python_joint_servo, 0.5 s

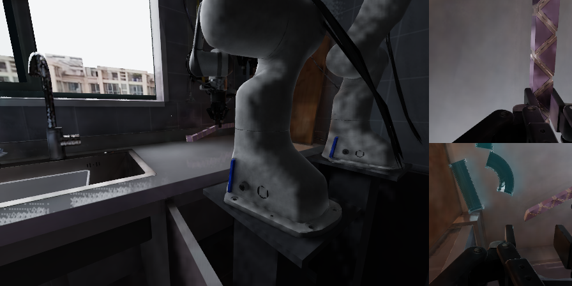R joints -4 -18 9 -124 2 106 10, 460 -178 363, 0 0 -100, 13 99 0, 40. L joints -10 13 -16 -131 7 144 -144, 479 -2 97, 0 -1 -100, -92 -39 0, 15. Camera -251 521 183, 81 -55 -19, -56 -83 0
right.servo_j([-0.074, -0.310, 0.160, -2.163, 0.038, 1.855, 0.181])
right.gripper.move(0.040)
left.servo_j([-0.167, 0.228, -0.278, -2.287, 0.114, 2.515, -2.519])
left.gripper.move(0.015)

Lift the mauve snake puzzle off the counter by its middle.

left.servo_j([0.018, 0.004, -0.325, -2.337, -0.501, 2.352, -1.636])
left.gripper.move(0.000)
